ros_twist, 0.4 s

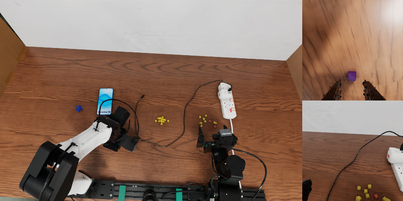R 242 -239 171, 99 9 -12, 10 -99 5, 95. L 201 161 29, 3 -1 -100, -95 30 -4, 20. Camera -13 16 884, 46 0 -89, 5 -100 2

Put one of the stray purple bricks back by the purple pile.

right_twist: {linear: {x: 0.000, y: 0.000, z: 0.000}, angular: {x: 0.00, y: 0.00, z: 0.00}}
right_gripper: {position: 0.095}
left_twist: {linear: {x: -0.001, y: 0.003, z: 0.004}, angular: {x: -0.02, y: 0.00, z: -0.02}}
left_gripper: {position: 0.021}
